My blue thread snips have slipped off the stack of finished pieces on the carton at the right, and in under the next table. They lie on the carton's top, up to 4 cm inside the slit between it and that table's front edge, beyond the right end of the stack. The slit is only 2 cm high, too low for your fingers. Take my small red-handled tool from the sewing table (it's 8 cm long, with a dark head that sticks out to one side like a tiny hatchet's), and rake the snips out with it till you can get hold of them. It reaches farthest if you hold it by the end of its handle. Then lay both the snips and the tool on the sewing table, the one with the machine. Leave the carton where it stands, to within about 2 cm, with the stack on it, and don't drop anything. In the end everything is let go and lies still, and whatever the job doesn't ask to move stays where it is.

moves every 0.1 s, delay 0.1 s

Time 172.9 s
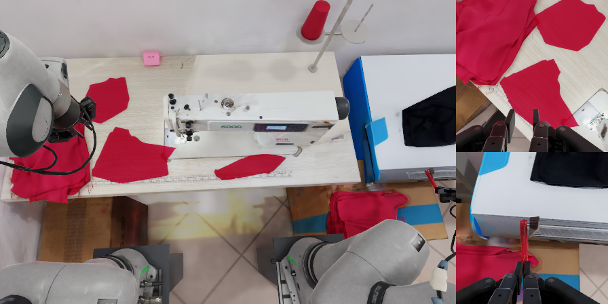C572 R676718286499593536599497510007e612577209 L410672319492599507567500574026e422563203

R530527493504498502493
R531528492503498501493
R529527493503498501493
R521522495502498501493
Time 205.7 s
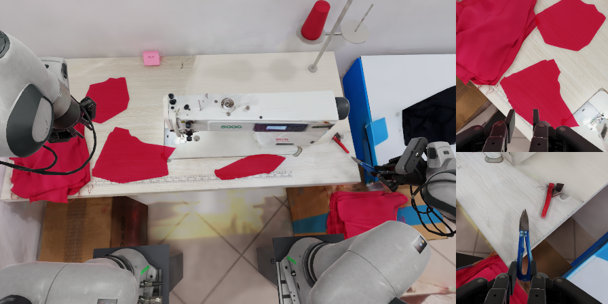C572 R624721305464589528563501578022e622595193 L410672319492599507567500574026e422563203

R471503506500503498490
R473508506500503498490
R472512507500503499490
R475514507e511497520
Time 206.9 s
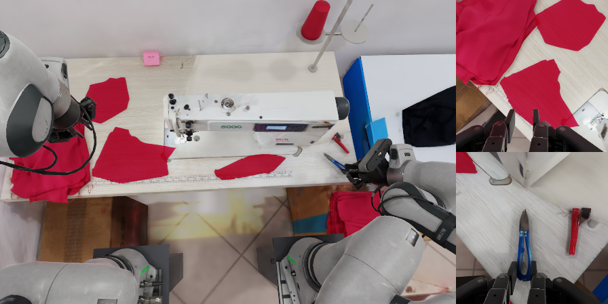C572 R606730307464588532567501574022e628595202 L410672319492599507567500574026e422563203

R505510504e509508507
R507508504
R508506505
R508504507
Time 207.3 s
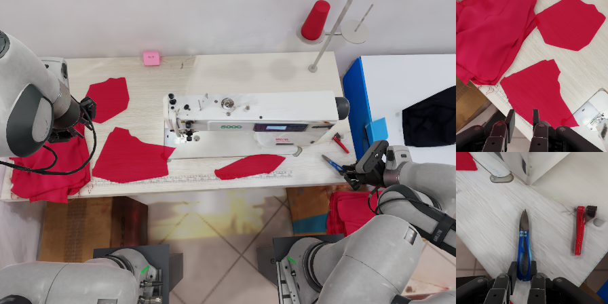C572 R605731307465588531568501574022e629595203 L410672319492599507567500574026e422563203

R508503507
R507503507
R507503507
R506502507
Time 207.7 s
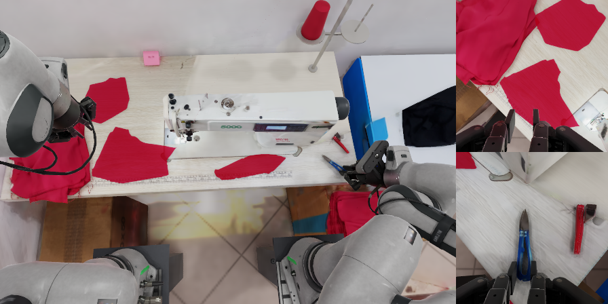C572 R606732307465589531567501574022e629596204 L410672319492599507567500574026e422563203

R503502506
R501501504
R499500502
hold
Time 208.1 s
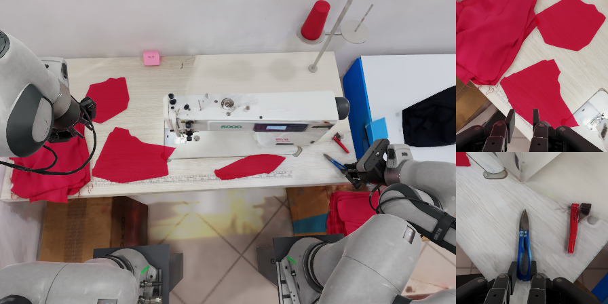C572 R607732309466589531567500574022e630596205 L410672319492599507567500574026e422563203

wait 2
R500500498
R500500498
R500500498
R500500498
R500500498
R500500498
R500500498500500500528
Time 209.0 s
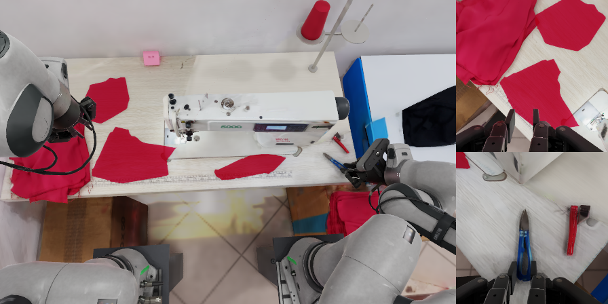C572 R607732309465588532568500574022e630597204 L410672319492599507567500574026e422563203

R500500498500500500528
R499500498500500500528
R499500499500500500520
R498500499500500500510
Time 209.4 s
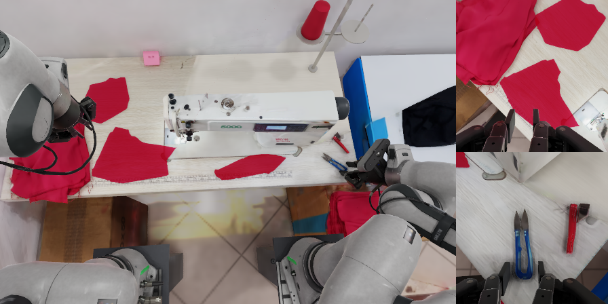C572 R608732309466588532568500574049e630597204 L410672319492599507567500574026e422563203

R498500499
R498500499
hold
hold
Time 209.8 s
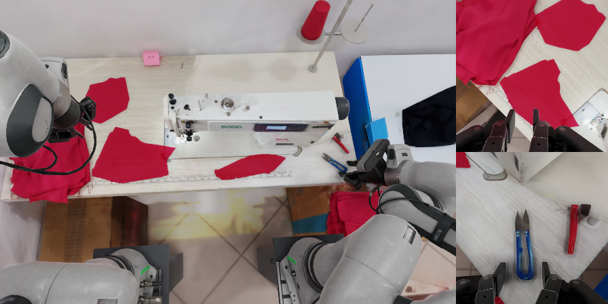C572 R607732308465588532567500574050e630597204 L410672319492599507567500574026e422563203

hold
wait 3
R504489497
R507479493
R511465488
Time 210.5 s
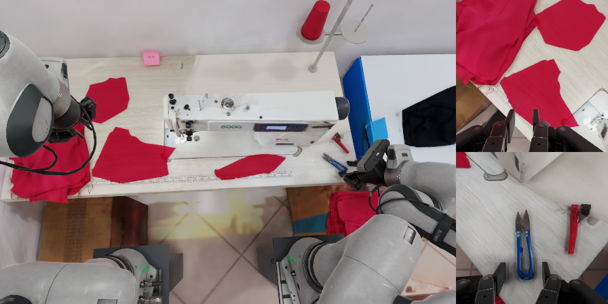C572 R608731308466588532568499573050e628596201 L410672319492599507567500574026e422563203

R512456483
R511456481
R508459482
R502472489500497502500e473503468
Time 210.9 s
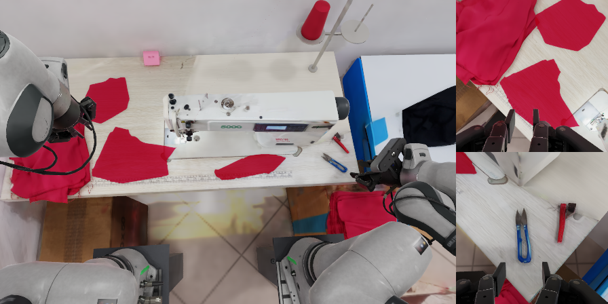C572 R614718303469590532569499572050e617593189 L410672319492599507567500574026e422563203

R496483496501497503500e487507480
R492490502501497504500
R491493505502497504500
R492494505502497503500
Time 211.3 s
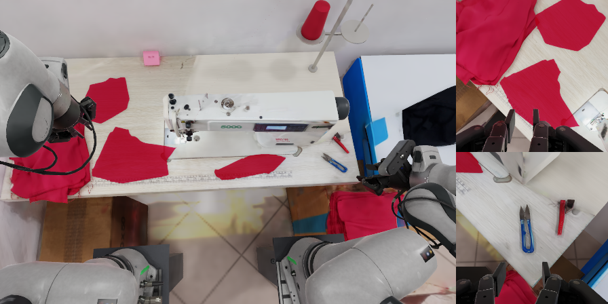C572 R614716301469590531569499572050e613593185 L410672319492599507567500574026e422563203

R493494504501497503500
R495495503501498503500
R497497502
hold
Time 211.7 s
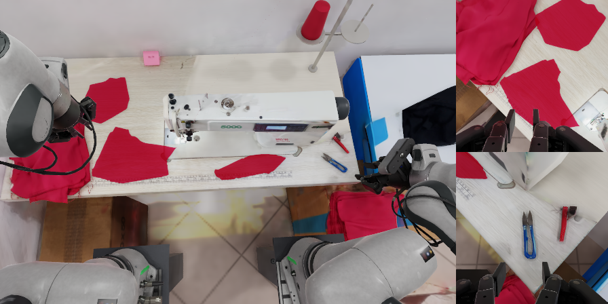C572 R612715302465588532568500574050e613594184 L410672319492599507567500574026e422563203

R502500500
R503500499
R503501499
R503501499
